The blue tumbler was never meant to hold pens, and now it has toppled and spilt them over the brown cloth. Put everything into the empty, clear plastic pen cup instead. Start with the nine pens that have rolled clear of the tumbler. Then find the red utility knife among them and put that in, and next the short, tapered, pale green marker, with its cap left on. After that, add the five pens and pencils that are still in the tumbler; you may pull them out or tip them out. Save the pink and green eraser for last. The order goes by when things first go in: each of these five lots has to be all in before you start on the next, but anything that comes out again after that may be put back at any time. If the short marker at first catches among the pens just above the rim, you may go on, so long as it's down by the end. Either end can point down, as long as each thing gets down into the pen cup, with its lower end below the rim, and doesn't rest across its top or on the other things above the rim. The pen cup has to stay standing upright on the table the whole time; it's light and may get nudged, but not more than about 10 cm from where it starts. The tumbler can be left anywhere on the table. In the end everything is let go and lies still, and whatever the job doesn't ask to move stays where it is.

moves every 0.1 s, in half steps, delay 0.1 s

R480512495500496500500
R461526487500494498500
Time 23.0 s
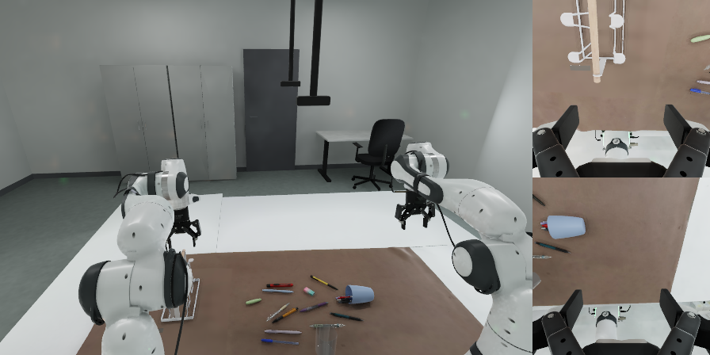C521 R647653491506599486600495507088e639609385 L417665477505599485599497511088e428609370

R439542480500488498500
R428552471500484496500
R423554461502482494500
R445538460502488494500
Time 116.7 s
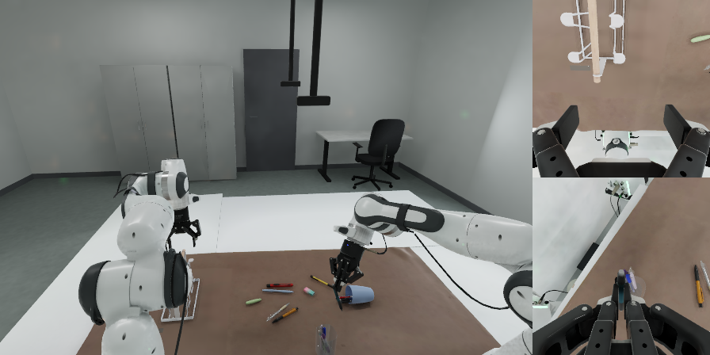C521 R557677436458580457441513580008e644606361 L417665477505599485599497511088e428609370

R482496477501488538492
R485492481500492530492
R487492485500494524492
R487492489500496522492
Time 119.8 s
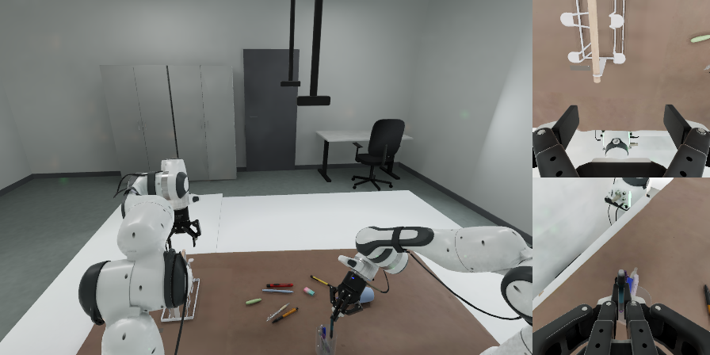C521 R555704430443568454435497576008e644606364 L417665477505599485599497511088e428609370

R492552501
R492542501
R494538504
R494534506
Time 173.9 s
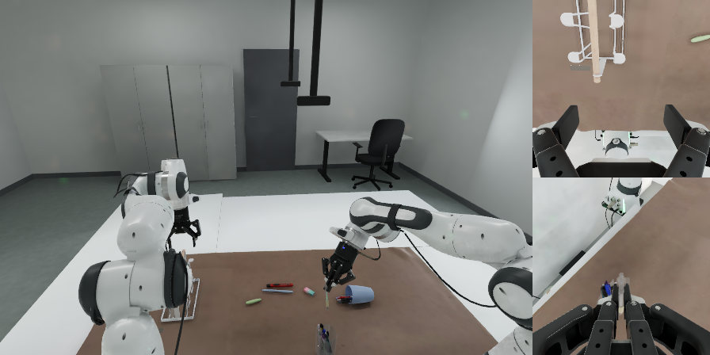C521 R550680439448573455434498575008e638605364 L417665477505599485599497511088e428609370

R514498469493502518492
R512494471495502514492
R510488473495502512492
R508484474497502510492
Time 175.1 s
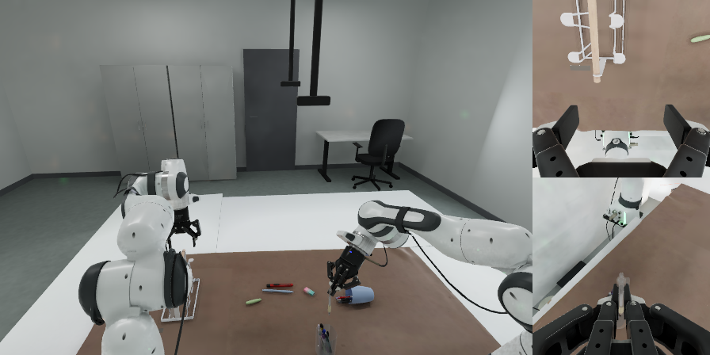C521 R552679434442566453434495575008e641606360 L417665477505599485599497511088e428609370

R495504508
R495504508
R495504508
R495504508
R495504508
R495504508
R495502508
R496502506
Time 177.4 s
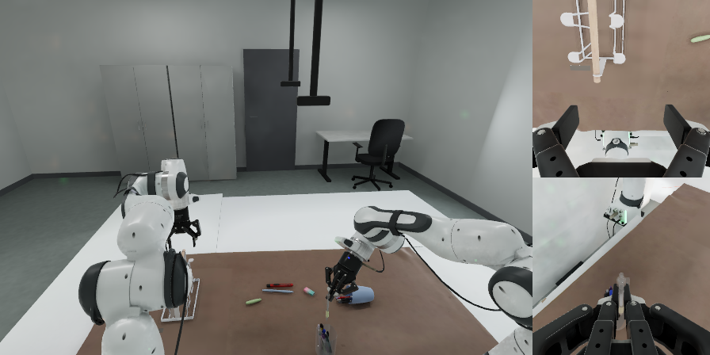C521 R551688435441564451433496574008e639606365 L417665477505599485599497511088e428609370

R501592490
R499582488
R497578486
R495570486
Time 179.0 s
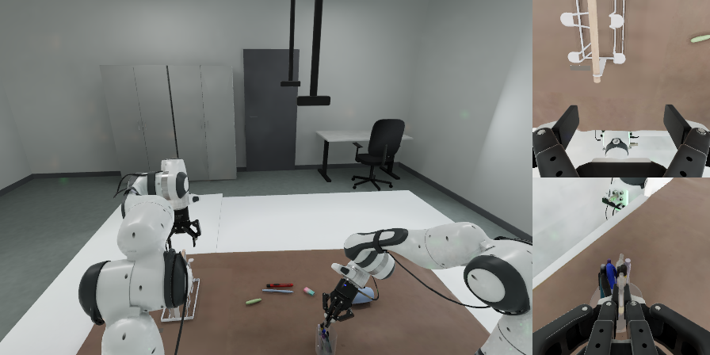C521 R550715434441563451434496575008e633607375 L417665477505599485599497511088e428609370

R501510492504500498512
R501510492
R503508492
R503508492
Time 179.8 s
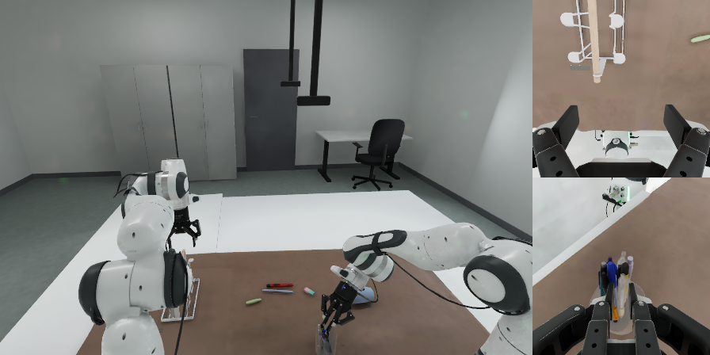C521 R550717433441565451433496574020e633607376 L417665477505599485599497511088e428609370

R502494498
R502494498
R502494498
R502496500
hold
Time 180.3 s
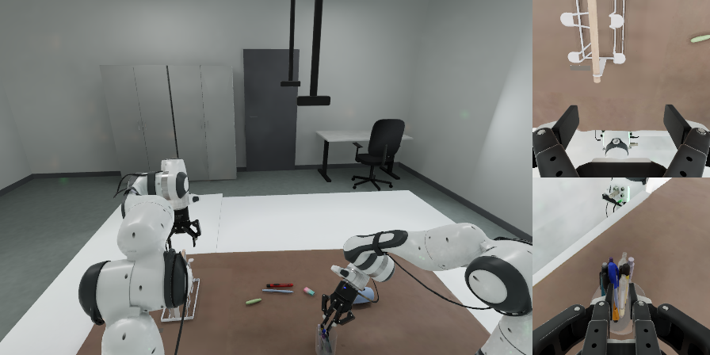C521 R550716433441565452433495574020e633606375 L417665477505599485599497511088e428609370

hold
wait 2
R507480509
R517460515
R519448519492512493500
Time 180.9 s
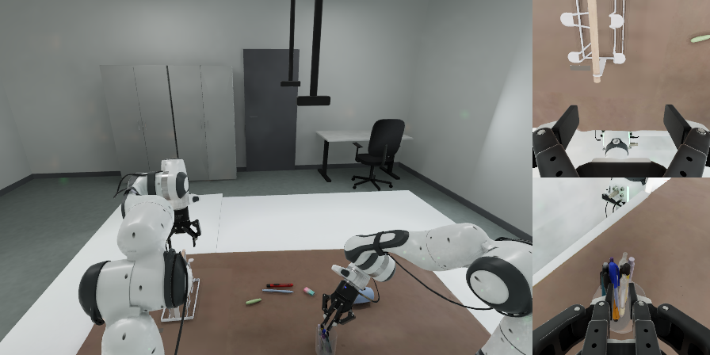C521 R550715433441565452434495575020e634606374 L417665477505599485599497511088e428609370

R519442519483520485500
R515450519478530476500
R513462519474532470500
R513474521472534468500
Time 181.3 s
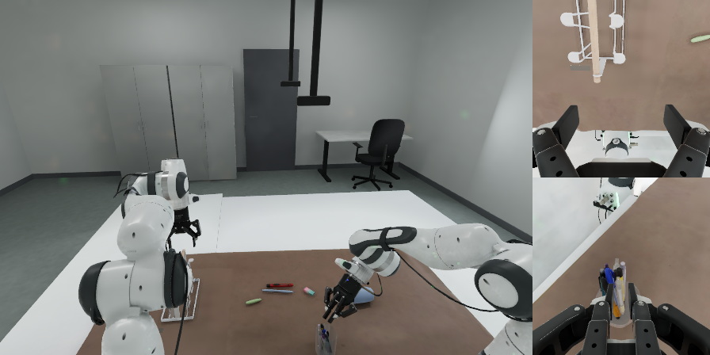C521 R551709436438564455444503582020e636606370 L417665477505599485599497511088e428609370

R512480525472534468500
R510484529472536466500
R506486532472536466500
R504488534474536466500
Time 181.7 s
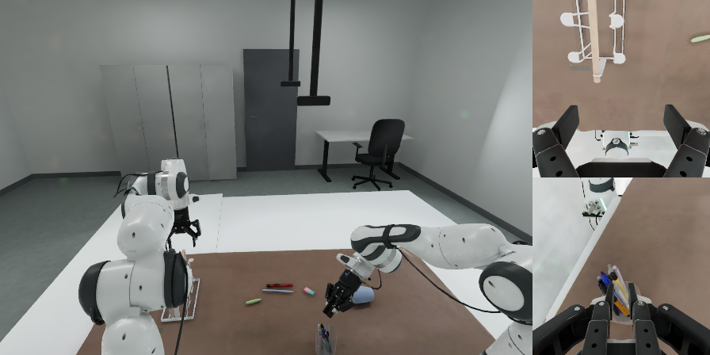C521 R551705438437565458462522590020e637606368 L417665477505599485599497511088e428609370

R502490536474536466500
R499492540474536468500
R497494542474538468500
R495496546474538468500
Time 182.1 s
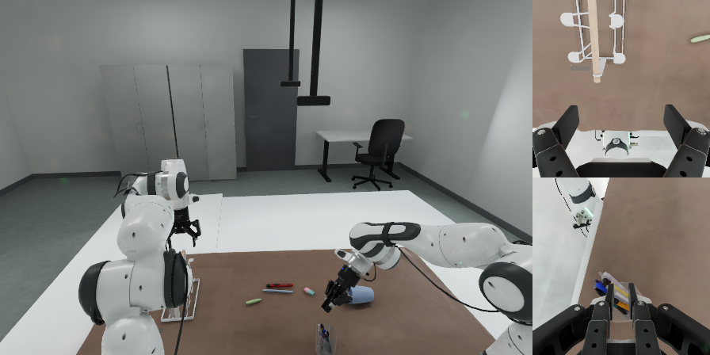C521 R550703441437567461485538591020e637606368 L417665477505599485599497511088e428609370

R493498548474538468500
R491502549474538470500
R488504553472538470500
R486510557472538470500
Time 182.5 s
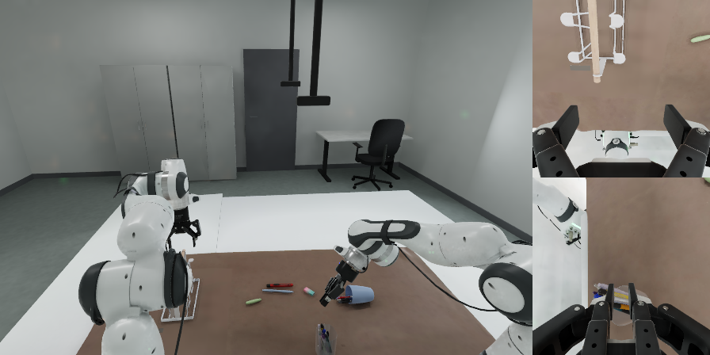C521 R548700446437570466509550586020e636606368 L417665477505599485599497511088e428609370

R484514561472538470500
R482516563472538472500
R479518565472538474500
R479520565470540474505
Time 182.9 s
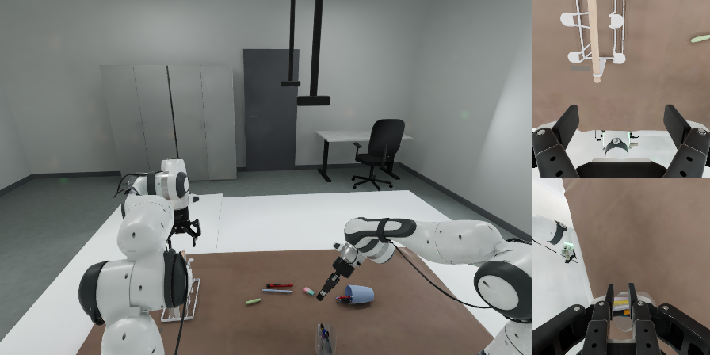C521 R546700451437572470533559574020e635606371 L417665477505599485599497511088e428609370

R479520567470540474505
R477522567472540474506
R475522568472540476500
R473524568472540476500
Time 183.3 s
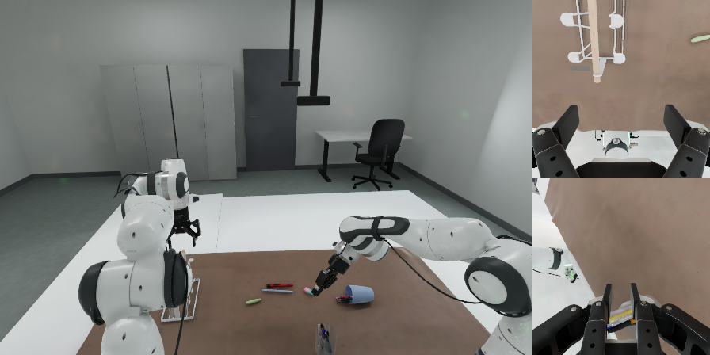C521 R543700458438574474553564555025e632607375 L417665477505599485599497511088e428609370

R473526568471540478500
R473528570471540478500
R473528570471540478500
R473530570471540480500
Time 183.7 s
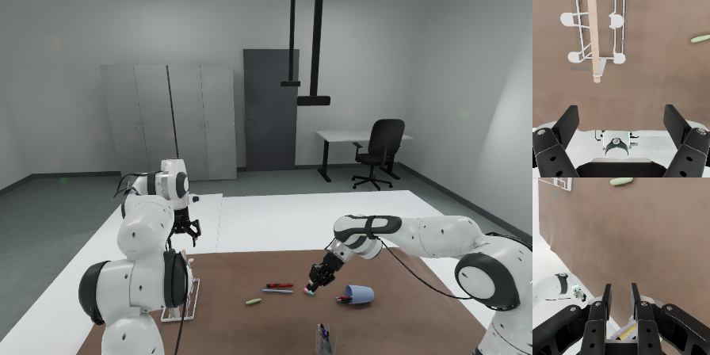C521 R540702465438575478568566532026e630608380 L417665477505599485599497511088e428609370

R471530570471542480500
R471534570471542480500
R469534570471542480500
R467536568473542482505
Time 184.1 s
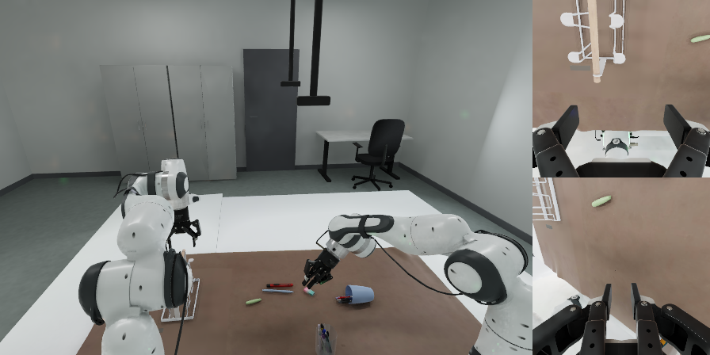C521 R537704472439577481577563505026e628609386 L417665477505599485599497511088e428609370

R465538568473542484505
R465540568473542484506
R465542566473542484500
R465542566473542484500
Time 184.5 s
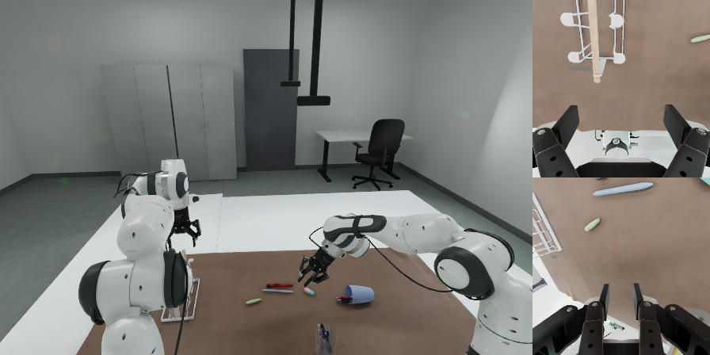C521 R534707480439578485579558478031e625612391 L417665477505599485599497511088e428609370

R465542566473542484500
R468544564473542486500
R468546564473544486500
R470548564473544488500
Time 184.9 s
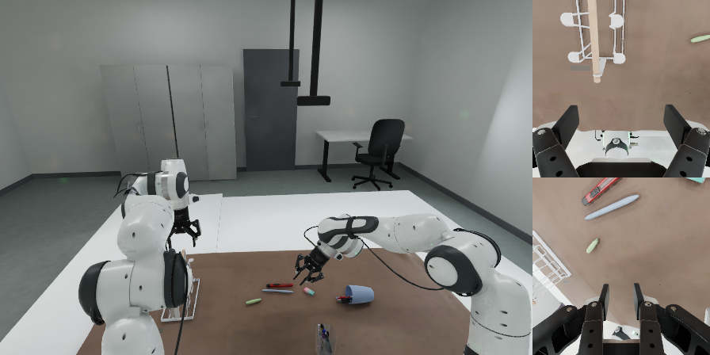C521 R530711486439579489573549452032e622614396 L417665477505599485599497511088e428609370

R472550562473544488500
R472550560475544488500
R472550560475544488500
R472550558475544490500
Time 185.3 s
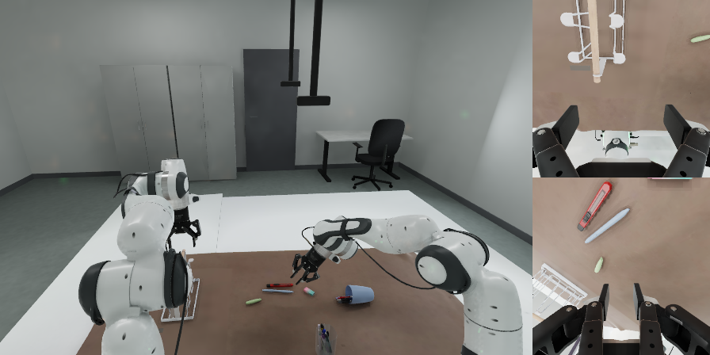C521 R527715492440579493560539430032e619617401 L417665477505599485599497511088e428609370

R472550556475544490500
R472552554474544492500
R472552552474546492500
R473552548474546494500
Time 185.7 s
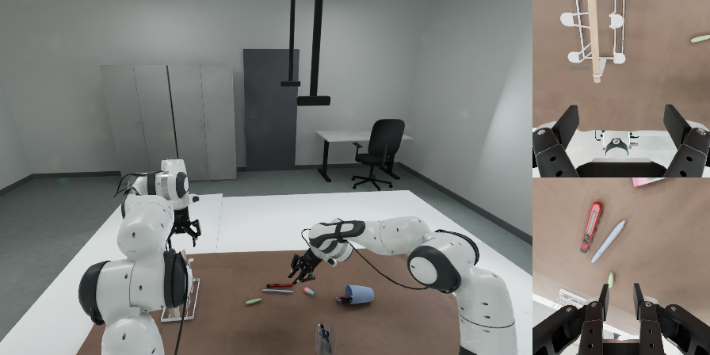C521 R525720498441580497542527413032e616620404 L417665477505599485599497511088e428609370

R473552546474546494500
R473550542474546496500
R475550542474546498500
R475552540474546500500
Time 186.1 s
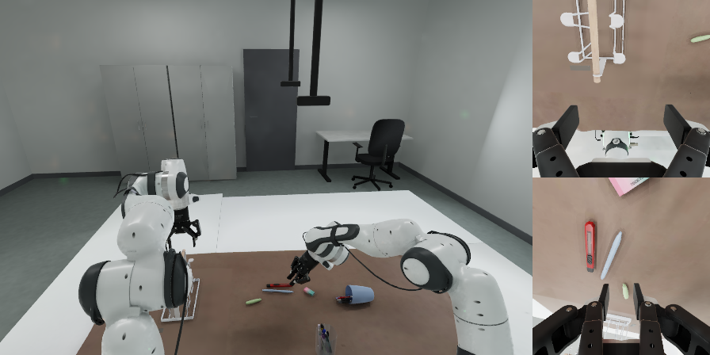C521 R524725502442582501519515403032e613623407 L417665477505599485599497511088e428609370

R473554538474548500500
R476556532480536501500
R476554526486524501500
R476548522492512501500
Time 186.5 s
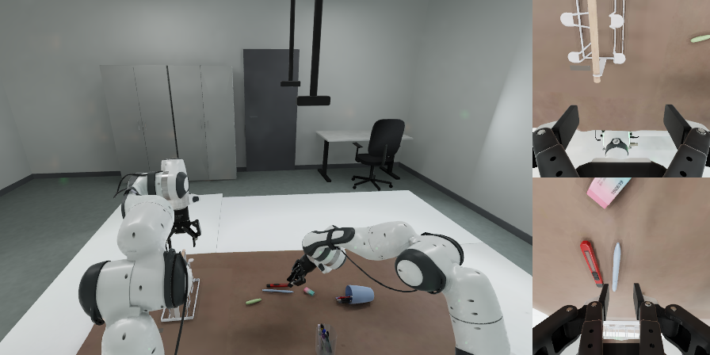C521 R523731505443582504498504400032e611625409 L417665477505599485599497511088e428609370

R479542521494508502500
R479538521494506502500
R479536521496506502500
R479538519496506502500
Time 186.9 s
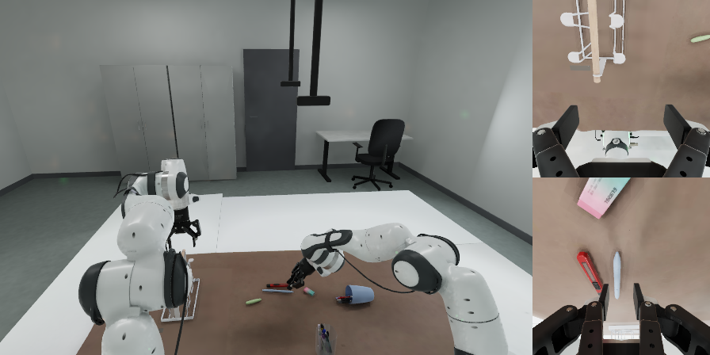C521 R523735505443582505494501400032e610627411 L417665477505599485599497511088e428609370

R479536519496504502500
R479532517
R479526517
R479520517
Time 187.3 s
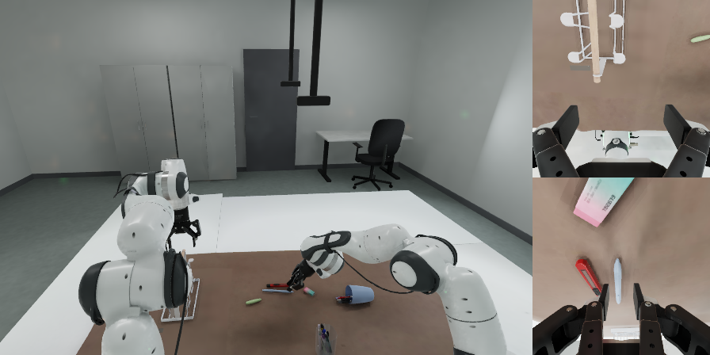C521 R523737506443582505492500400032e609628411 L417665477505599485599497511088e428609370

R479518517
R479518517
R481516515
R483512509
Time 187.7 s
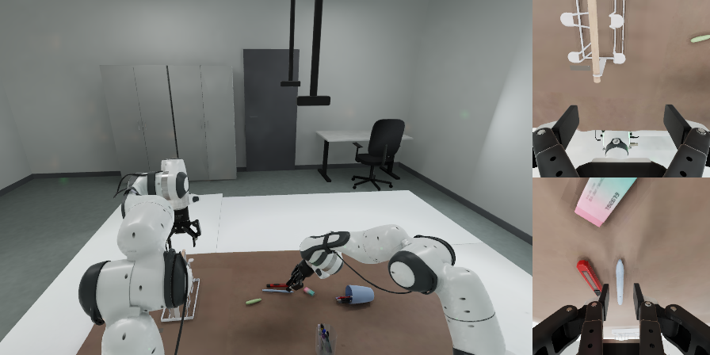C521 R522738507443582505491500400032e608629413 L417665477505599485599497511088e428609370

R490506505
R494498500
R500494498
R502492494
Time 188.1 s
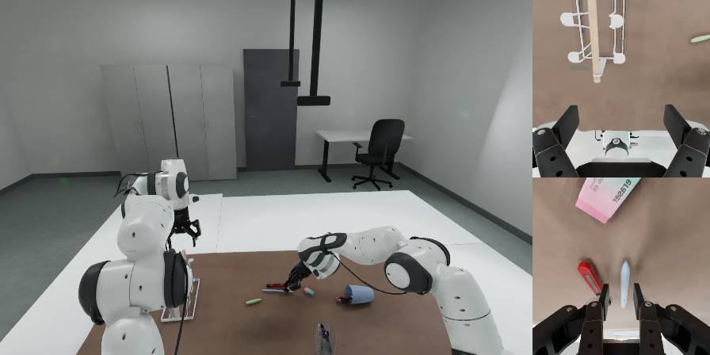C521 R520740509443582505491500400032e607632414 L417665477505599485599497511088e428609370

R504494494
R505496492
R505496492
R504496494
R504496494
R506496494
R506496496
R506496496
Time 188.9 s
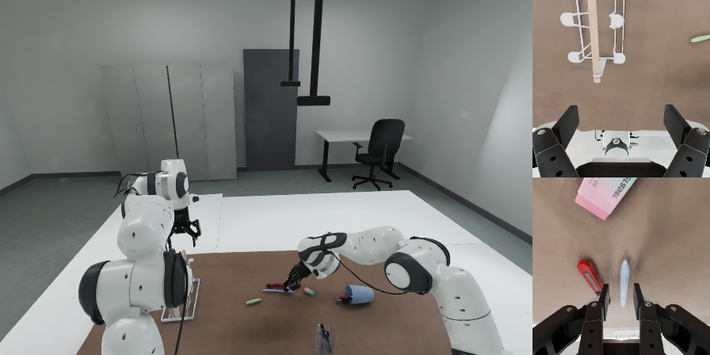C521 R520740508443582504492499400032e607632414 L417665477505599485599497511088e428609370

R506498496
R506500496
R506502496
R506502496
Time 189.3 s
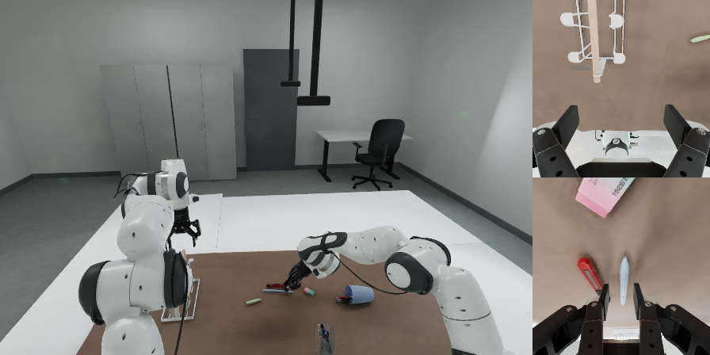C521 R520739508442582504492499400032e607632414 L417665477505599485599497511088e428609370

R504502498
hold
hold
hold
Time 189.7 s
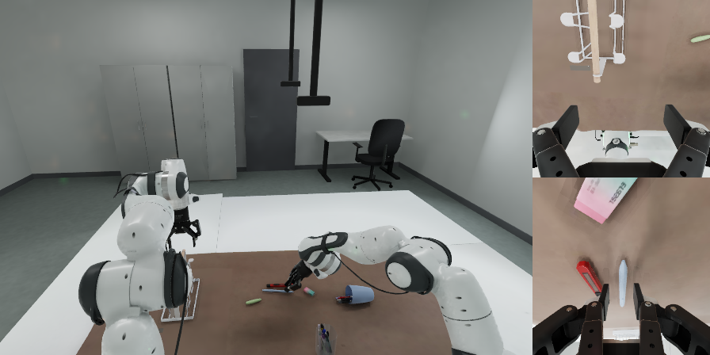C521 R521740508443582504491499400032e607631414 L417665477505599485599497511088e428609370

hold
R498508500
R498516500
R498520500
R498522502
R496524504
R498526506
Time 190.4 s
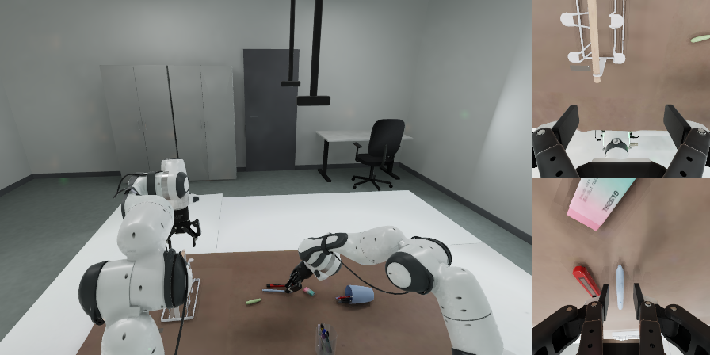C521 R521741507443582503491498400032e607631414 L417665477505599485599497511088e428609370

R498528506
R497526508
R495522510
R493518514
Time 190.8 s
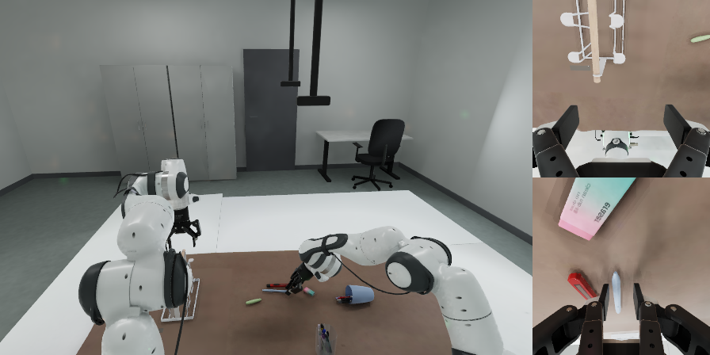C521 R522742506443582503491497400032e607631414 L417665477505599485599497511088e428609370

R493516514
R493516516
R493516514
R493512512
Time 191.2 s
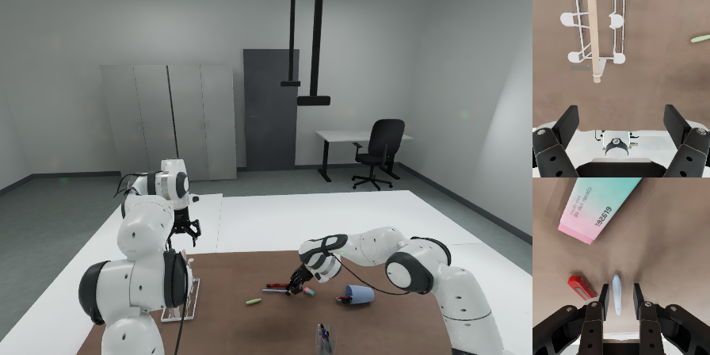C521 R522743506443582504491498400032e607632414 L417665477505599485599497511088e428609370

R493508510
R493508510
R493508508
R496508506
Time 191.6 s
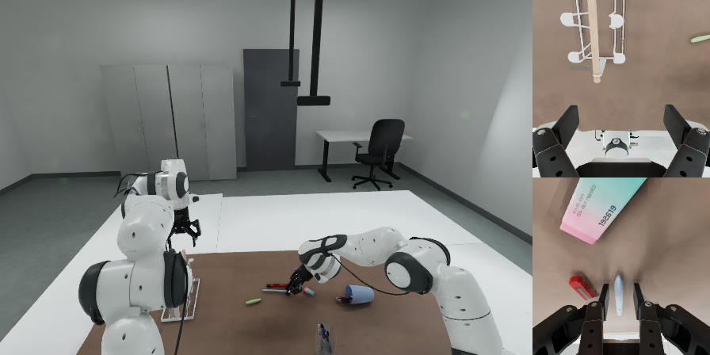C521 R521744507443582504491499400032e607632415 L417665477505599485599497511088e428609370

R498508504
R500508502
R500508500
R502508498
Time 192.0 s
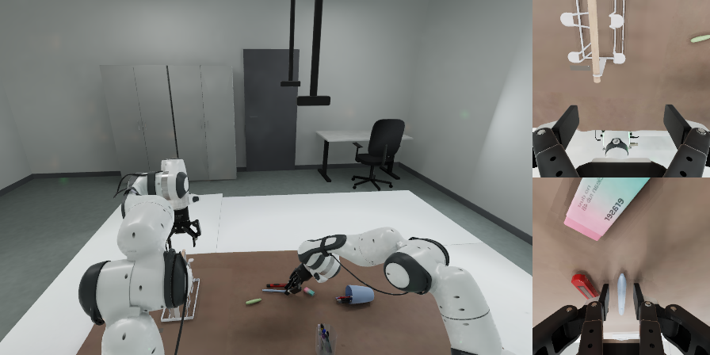C521 R521744507442582505491500400032e607633415 L417665477505599485599497511088e428609370

R502508498
R502508498500500498468
R502508498500500498468
R502508498500500498469
